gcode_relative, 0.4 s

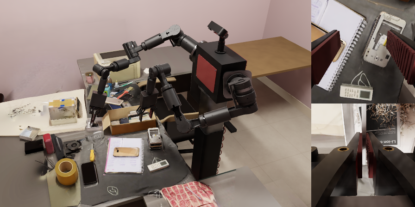R 729 -224 54, 36 7 -93, -92 20 -34, 5. L 440 67 216, 5 -24 -97, -99 -16 -1, 59. Camera 869 1408 1282, -29 -77 -56, -94 35 0

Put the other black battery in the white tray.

T1 G91 G1 X0.8 Y1.7 Z-2.2 A0.0 B0.0 C0.0 S0.0
T2 G91 G1 X0.0 Y0.0 Z0.0 A0.0 B0.0 C0.0 S59.4
